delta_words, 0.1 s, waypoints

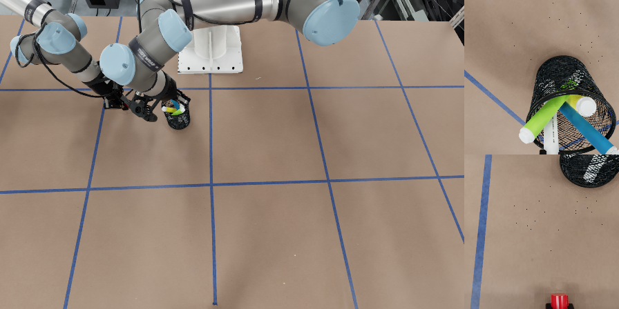R -346 780 537, 26 97 1, 5 0 -100, 17. L -124 681 505, 29 88 39, -80 0 60, 15. Camera 807, 5 91 41, 100 -6 0

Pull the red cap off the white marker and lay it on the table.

R right 1 down 8 away 2 tipright 1 close 17 L left 5 down 9 tipaway 0 close 15
